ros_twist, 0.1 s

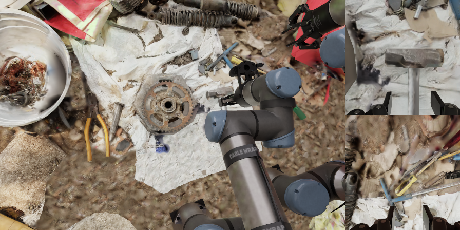R 506 -296 243, 6 12 -99, -100 -4 -6, 40. L 380 -91 102, 2 0 -100, -9 -100 0, 55. Camera 365 302 899, 5 -22 -98, -34 -92 19

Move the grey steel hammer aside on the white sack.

right_twist: {linear: {x: 0.024, y: -0.002, z: -0.039}, angular: {x: 0.02, y: 0.06, z: -0.18}}
right_gripper: {position: 0.040}
left_twist: {linear: {x: 0.000, y: -0.006, z: -0.023}, angular: {x: 0.00, y: 0.03, z: 0.00}}
left_gripper: {position: 0.056}
